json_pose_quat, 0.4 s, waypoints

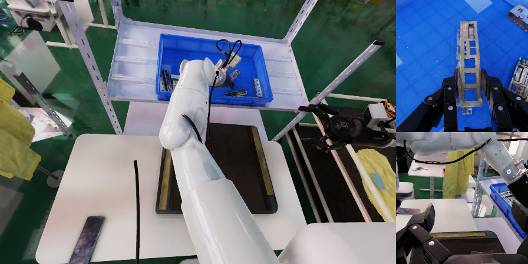R 373 -45 552, 16 98 -10, 98 -14 13, 94. L 742 72 357, 66 -45 -60, -62 -78 -9, 27. Camera 73 324 938, 53 -14 -84, -2 -99 16
{"right": {"position": [0.373, -0.045, 0.552], "rotation": [0.400, -0.532, -0.518, -0.538], "gripper": 0.094}, "left": {"position": [0.742, 0.072, 0.357], "rotation": [0.107, 0.839, -0.315, 0.432], "gripper": 0.027}}

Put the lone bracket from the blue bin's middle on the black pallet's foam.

{"left": {"position": [0.722, 0.086, 0.409], "rotation": [0.101, 0.836, -0.318, 0.436], "gripper": 0.000}}
